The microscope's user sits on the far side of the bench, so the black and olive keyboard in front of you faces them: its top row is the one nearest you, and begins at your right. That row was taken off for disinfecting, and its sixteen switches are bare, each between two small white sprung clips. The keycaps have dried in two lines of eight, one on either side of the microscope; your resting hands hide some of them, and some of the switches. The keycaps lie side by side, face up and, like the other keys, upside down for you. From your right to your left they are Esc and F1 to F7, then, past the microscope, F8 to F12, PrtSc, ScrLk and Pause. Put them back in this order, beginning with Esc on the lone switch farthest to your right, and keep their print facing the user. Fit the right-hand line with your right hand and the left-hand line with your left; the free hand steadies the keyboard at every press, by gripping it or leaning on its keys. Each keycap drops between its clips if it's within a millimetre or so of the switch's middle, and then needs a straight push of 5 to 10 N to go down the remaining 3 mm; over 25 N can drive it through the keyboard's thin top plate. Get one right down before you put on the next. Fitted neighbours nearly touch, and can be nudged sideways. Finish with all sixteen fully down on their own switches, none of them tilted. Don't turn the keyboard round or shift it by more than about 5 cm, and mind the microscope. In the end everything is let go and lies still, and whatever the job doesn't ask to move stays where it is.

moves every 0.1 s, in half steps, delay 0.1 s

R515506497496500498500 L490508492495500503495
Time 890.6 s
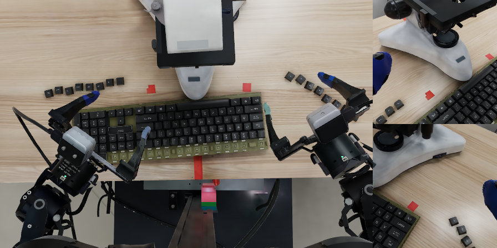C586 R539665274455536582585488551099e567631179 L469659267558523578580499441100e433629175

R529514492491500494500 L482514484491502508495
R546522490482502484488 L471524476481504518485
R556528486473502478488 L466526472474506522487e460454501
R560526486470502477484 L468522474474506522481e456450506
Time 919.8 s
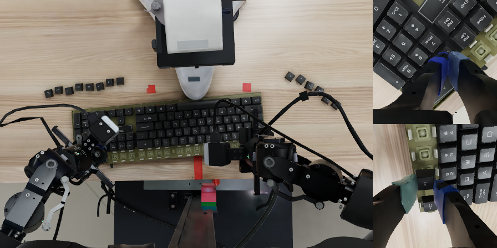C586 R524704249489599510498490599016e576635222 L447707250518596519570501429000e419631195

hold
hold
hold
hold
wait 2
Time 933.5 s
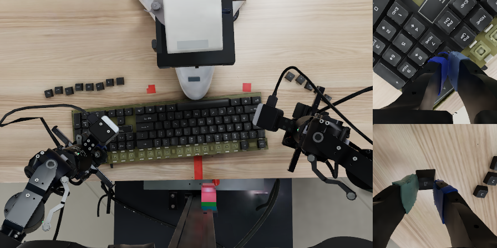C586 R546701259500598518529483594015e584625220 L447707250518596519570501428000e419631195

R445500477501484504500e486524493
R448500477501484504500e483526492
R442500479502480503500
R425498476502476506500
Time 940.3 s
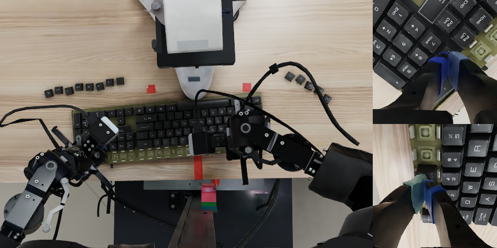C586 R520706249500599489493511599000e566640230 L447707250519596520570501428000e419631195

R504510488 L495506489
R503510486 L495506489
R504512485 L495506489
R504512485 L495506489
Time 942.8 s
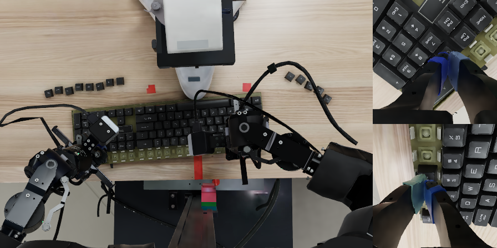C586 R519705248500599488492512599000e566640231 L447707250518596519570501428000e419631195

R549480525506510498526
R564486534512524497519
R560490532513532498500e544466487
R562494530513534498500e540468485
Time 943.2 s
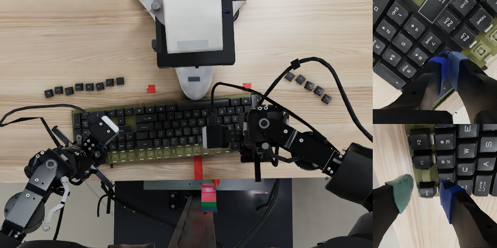C586 R528702252500600491502509600026e572636229 L447707250518596519570501428000e419631195

R564496529515534497500
R560496532515536497500
R562496528512536497500
R562496530513534498500
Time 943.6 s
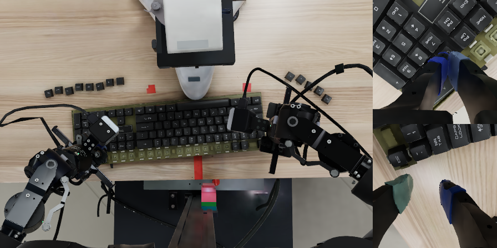C586 R539702257500600500525500597026e578631226 L447707250518596519570501428000e419631195

R565498531515536497500
R564500534514536495500
R562500535512536497500
R561498536512536497500
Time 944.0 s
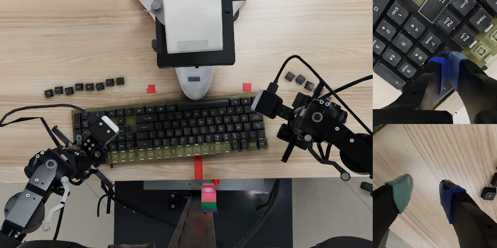C586 R551702264502599510550490586026e582627223 L447707250518596519570501428000e419631195

R564498537514536495500
R561502536514536495500
R559502533512534497500
R541500521508522497500
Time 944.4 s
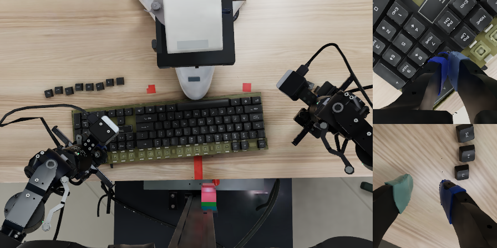C586 R561703271507598517568483571026e583626222 L447707250518596519570501428000e419631195

R534504518503512498500
R530508519502506499500
R530508519
R516504520
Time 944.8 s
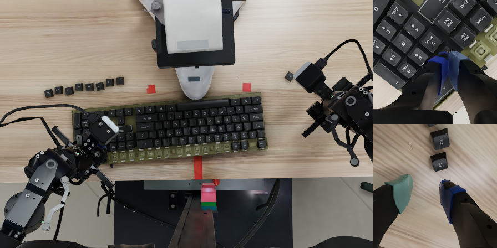C586 R568705272510598517572481567026e583626222 L447707250518596519570501428000e419631195

R514502517503502501500
R513502515
R508506512501496502500
R501508509498490501500
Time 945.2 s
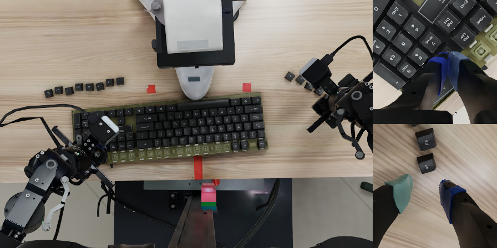C586 R570706274510598517572481567026e582627223 L447707250518596519570501428000e419631195

R499510506496488501500
R498508504497490499500
R499504503
hold
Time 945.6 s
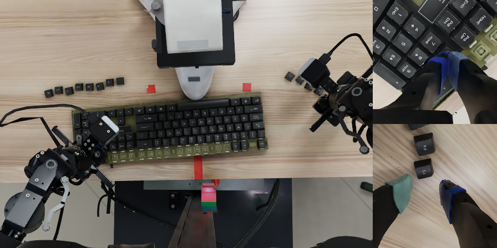C586 R571708275508598516568483571026e582628224 L447707250518596519570501428000e419631195

hold
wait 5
R497510499496490501500
R497520499493482500500
R501522497493482500500
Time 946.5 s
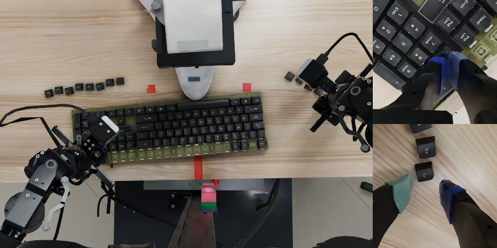C586 R570709276507599515564484575026e581628225 L447707250518596519570501428000e419631195

R503520498493484500500
R504512499494490499500
R503508501
R503504501
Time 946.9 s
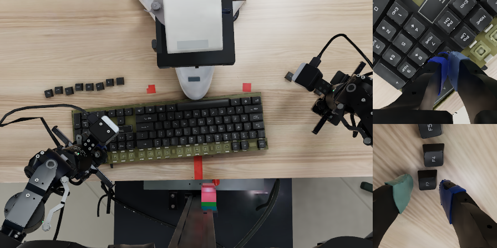C586 R570713275506599512556487582026e579629227 L447707250518596519570501428000e419631195

hold
R503500501500500500485
R503500501500500500486
R502500499500500500491
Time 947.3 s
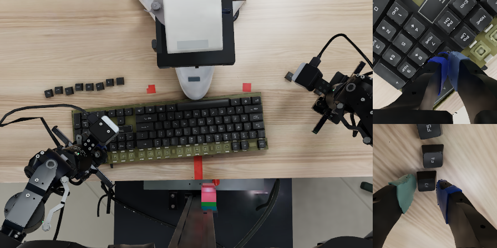C586 R570713275506599512556487582018e579629227 L447707250518596519570501428000e419631195

hold
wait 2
R502486499500500500506
R500472500
R491454494500496500500
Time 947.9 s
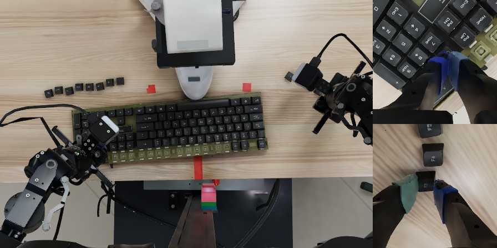C586 R570712275506599511556487582015e580629227 L447707250518596519570501428000e419631195

R480444492503492501500
R458456480504486502500
R443472469505482504500
R444484468503482505500
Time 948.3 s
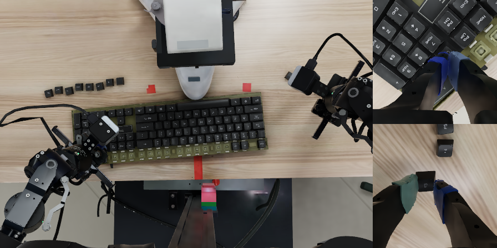C586 R565703272505599513550486585015e583625224 L447707250518596519570501428000e419631195

R446490467502482503500
R444496463501482502500
R439498460501482502500
R435498462502480503500
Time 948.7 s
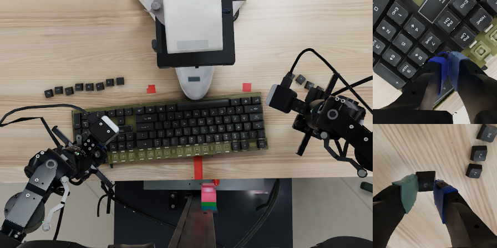C586 R553701265502599516538485591015e584625222 L447707250518596519570501428000e419631195

R426498463503478505500
R430498465501480504500
R429500466501480504500
R426500470503480505500
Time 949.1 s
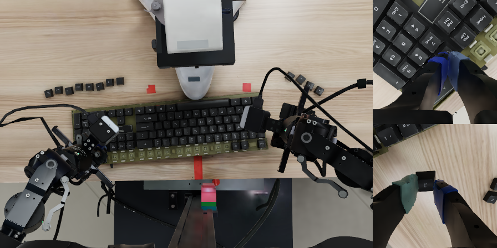C586 R540701260498598518525483595015e582628222 L447707250518596519570501428000e419631195

R428500469502482506500
R430500468501482504500
R432500471502482503500
R432500471501482504500
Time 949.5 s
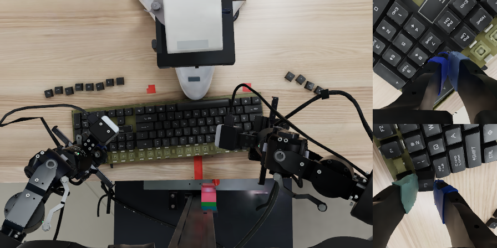C586 R529701255494598519514482597015e578633222 L447707250518596519570501428000e419631195

R458500480501488504500e479524487
R468500485e480524485
R472500488
R464498490
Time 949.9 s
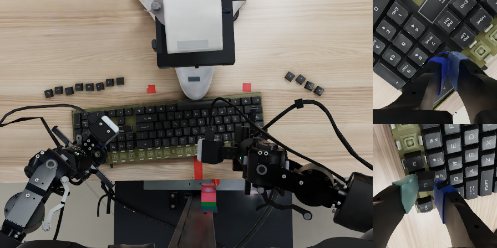C586 R521702251491598519507482598015e574637221 L447707250518596519570501428000e419631195

R473500492
R479500490
R483500490
R491506494495494496500e484514494
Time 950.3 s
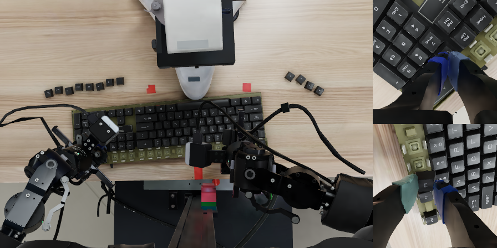C586 R515701249490598519507482598015e570641221 L447707250518596519570501428000e419631195

R495514496488490493500e481514501
R500516500488490493500
R502512503488492493500
R502506506495496496500
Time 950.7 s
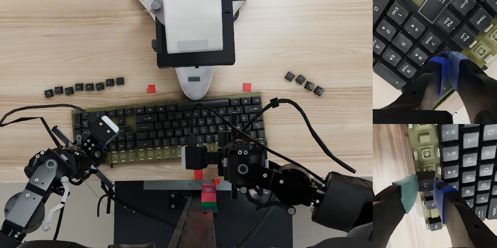C586 R515704248493599511499489599015e567642221 L447707250518596519570501428000e419631195

R499500506
hold
hold
R497502502497500499500
R492502503495500496500
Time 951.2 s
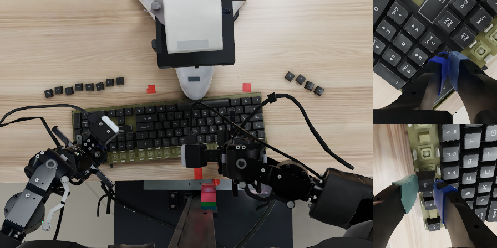C586 R515705248494599509498491600015e566643222 L447707250518596519570501428000e419631195

R492502503
R495502503497498499500
R502504499496496498500
R501504502496496498500
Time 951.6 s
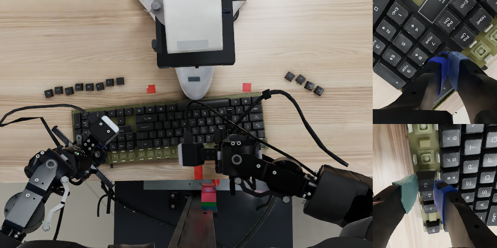C586 R514705248496600507497493600015e565643223 L447707250518596519570501428000e419631195

R498504501496496498500 L498502497
L498504494
R498504501496498498500 L497504492
R499504498 L496506491
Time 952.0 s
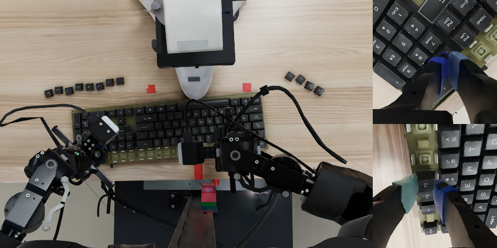C586 R514706248497600505495495600015e564644224 L447707250518596519570501428000e419631195

R498504501497498499500 L495506489
R499504498 L495506486
R500504500 L495506489
L495506489
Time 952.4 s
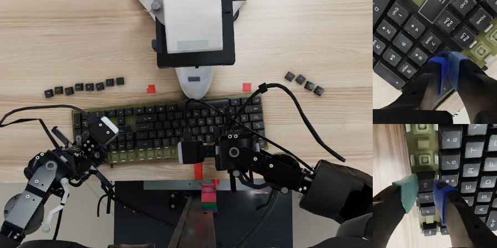C586 R514706249498600503494496600015e563644225 L447707250519596520570501428000e419631195

R497502499500498500514 L495506489
R497502499500498500505 L495506489
L495506489
L495506489
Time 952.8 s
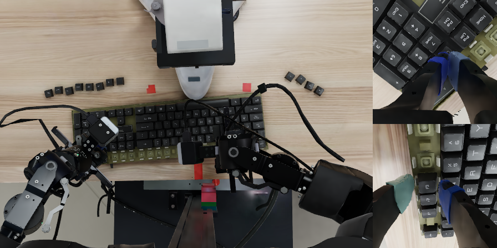C586 R514707248498600503493497600022e563644225 L447707250519596520570501428000e419631195

L495506489
L495506489
L495506489
R500496500 L497506492
R501492502 L498504494
R501486502 L498502497
R499484503 L500502500
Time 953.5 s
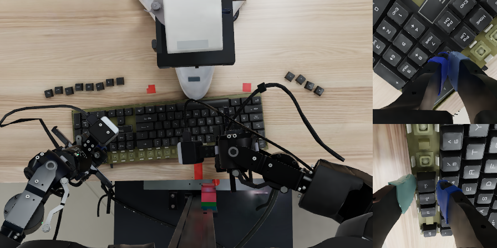C586 R514706248498600503493497600021e563644225 L447707250519596520570501428000e419631195

R501486502
R503492505e505494511
R503496505e505494511
R507500503
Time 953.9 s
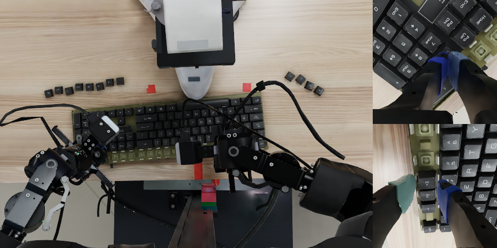C586 R513704249498600503492496600021e564643226 L447707250518596519570501428000e420631195

R505500497
R506500498
hold
hold
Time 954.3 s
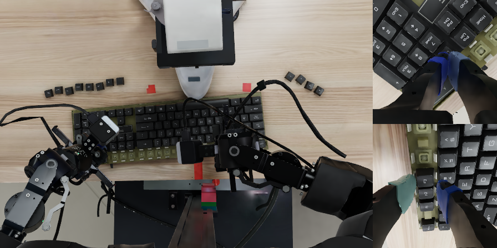C586 R514704249498600503492497600021e564643227 L447707250518596519570501428000e420631195

hold
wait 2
R502502499487502499480 L498502497
R505504497476504500480 L498504494
R506504508483502497492 L497504492
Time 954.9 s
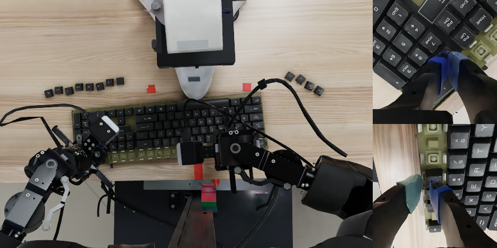C586 R514705247498600493494506600000e564643228 L447707250518596519570501428000e420631195

R500504510493500497500 L496506491
R495506503494496499500e493494522 L495506489
R497506502496494498500e494492523 L497506488
R501506502498494497500 L497506488
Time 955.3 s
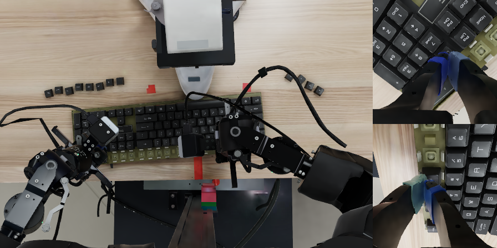C586 R515705248499599489493511599000e563642230 L447707250519596520570501428000e419631195

R503508498 L495506489
R502510496 L495506489
R503510493 L497506488
R504510495 L497506488
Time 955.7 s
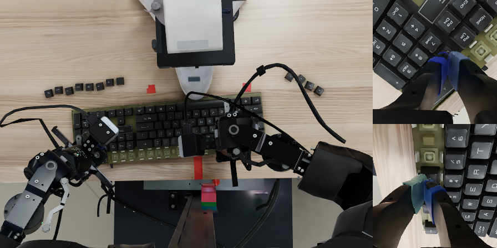C586 R515706248499599489492511599000e563642232 L447707250519596520570501428000e419631195

R504510492 L497506488
R506510491 L495506489
R508510490 L495506489
R508510490 L497506488
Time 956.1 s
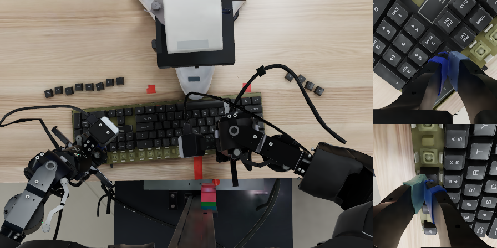C586 R515706248499599489492511599000e563642231 L447707250519596520570501428000e419631195

R506510491 L495506489
R503508493 L496506491
R501506497 L498504494
R499504498 L499502498
R498502501 L500500500
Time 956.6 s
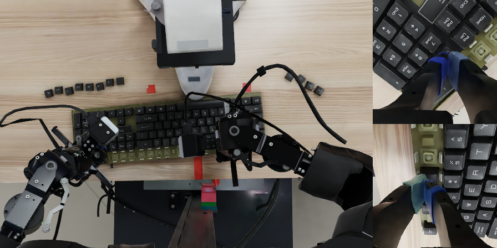C586 R515706248499599489492511599000e563642232 L447707250519596519570501428000e419631195

hold
hold
hold
hold
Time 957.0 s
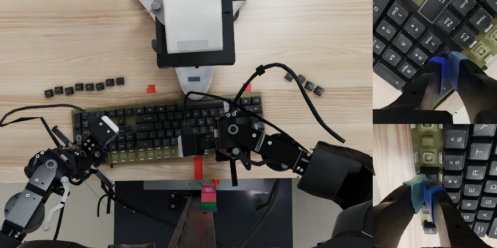C586 R515706248500599488492512599000e562642232 L447707250518596519570501428000e420631195

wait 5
R503488501
R506474501
R526474514503504501526
R546480529506510501526
R562488538511524498519
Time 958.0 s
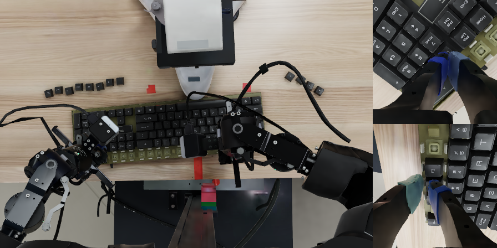C586 R520703249501599488494512599023e566639231 L447707250518596519570501428000e420631195

R561492536513532501500
R560494534516534502500e545470484
R563496532513536498500
R561496533513534498500
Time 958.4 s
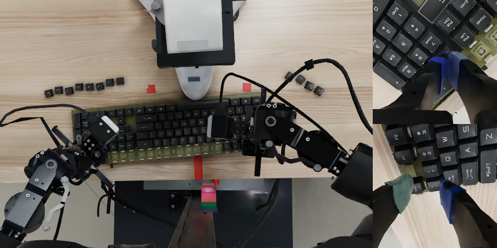C586 R530702255499600496514504599026e573635229 L447707250518596519570501428000e420631195

R559496537514534500500
R562498535514536500500
R561498536514536500500
R565500538513536498500
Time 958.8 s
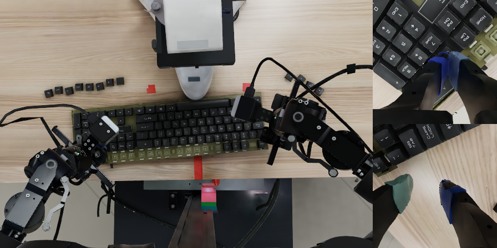C586 R540702262498600506537495593026e579631225 L447707250518596519570501428000e420631195

R563500539513536498500
R561500540513536498500
R560500542513536498500
R560502542513536498500
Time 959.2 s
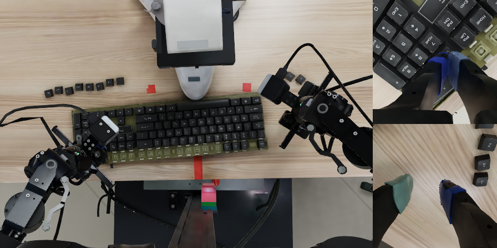C586 R553702271502599517560485579026e581628223 L447707250518596519570501428000e420631195

R555504538512534499500
R539502525507522500500
R531506520504512499500
R525510519
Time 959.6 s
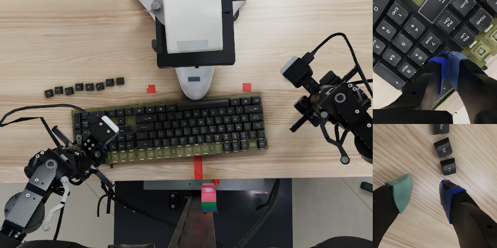C586 R560703276505598521571481568026e582628223 L447707250518596519570501428000e420631195

R525510519
R514506520
R512504518503502501500
R510502515
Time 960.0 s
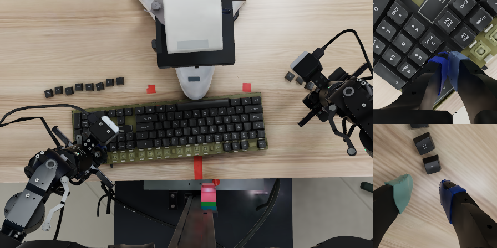C586 R566706279507597521573481566026e581628224 L447707250518596519570501428000e420631195

R504500509
R500504507498496501500
R496510505497490502500
R496512505496486501500
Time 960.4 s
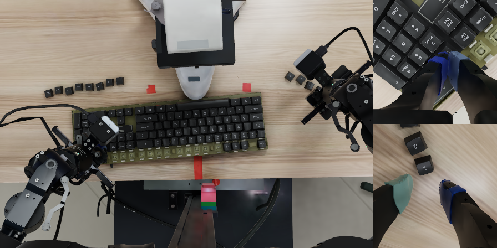C586 R567707280506598521572481567026e580629225 L447707250518596519570501428000e420631195

R497510502496490501500
R495504503
R497500502
R497500502
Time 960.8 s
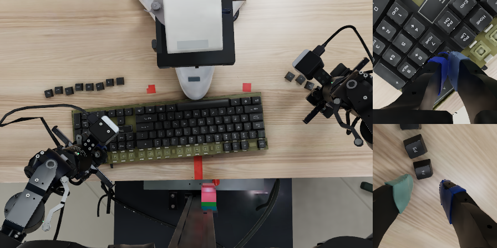C586 R567708280505598519569483571026e580629226 L447707250518596519570501428000e420631195

R497500502
hold
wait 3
R499510498497490499500
R499520498493480500500
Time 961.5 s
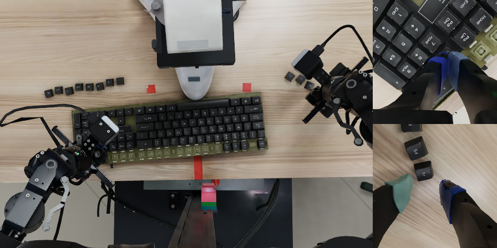C586 R566708280504598519567483572026e579630226 L447707250518596519570501428000e420631195

R501524497492482498500
R503520501493486500500
R501512502496490501500
R503506501497494499500
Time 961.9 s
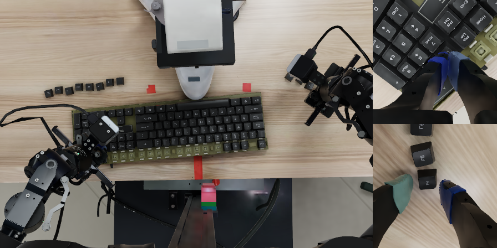C586 R566713280502599514557487581026e577631229 L447707250518596519570501428000e420631195

hold
hold
R500500500500500500485
R500500500500500500485
